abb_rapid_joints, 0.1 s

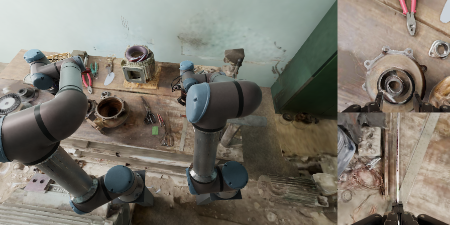R joints 94 -68 109 -115 -92 -6, 474 -97 24, -25 -6 -97, -19 98 -1, 3. L joints 115 -73 92 -107 -93 190, 480 604 170, -2 -6 -100, 26 -96 5, 51. Camera -160 26 1009, 52 0 -85, -3 -100 -2
T_ROB_R: MoveAbsJ [93.8,-68.4,108.6,-114.9,-92.1,-6.3], vmax, fine, tool0;
T_ROB_R: g_MoveTo 3.4;
T_ROB_L: MoveAbsJ [114.6,-72.7,92.3,-107.5,-93.0,190.3], vmax, fine, tool0;
T_ROB_L: g_MoveTo 50.7;

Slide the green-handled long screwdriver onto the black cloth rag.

T_ROB_R: MoveAbsJ [93.0,-68.2,108.7,-115.1,-91.7,-6.4], vmax, fine, tool0;
T_ROB_R: g_MoveTo 0.5;
T_ROB_L: g_MoveTo 50.2;
